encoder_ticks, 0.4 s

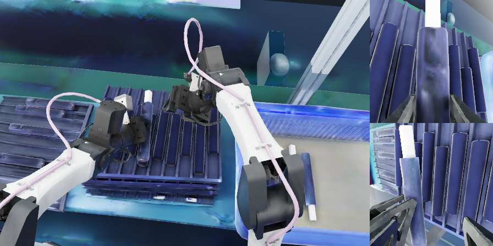R joints 19 118 103 -57 -32 26, 411 5 323, 8 59 -80, 0 -80 -60, 62. L joints -16 89 44 2 9 -37, 387 96 272, 66 -35 -67, 9 -84 53, 31. Camera 8 -46 1051, 46 3 -89, 10 -100 2
2259,3387,3222,1401,1682,2340,62,1870,3058,2554,2069,2149,1625,31

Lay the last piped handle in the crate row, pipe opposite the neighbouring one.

2281,3430,3268,1406,1697,2366,62,1848,3077,2542,2121,2199,1621,0
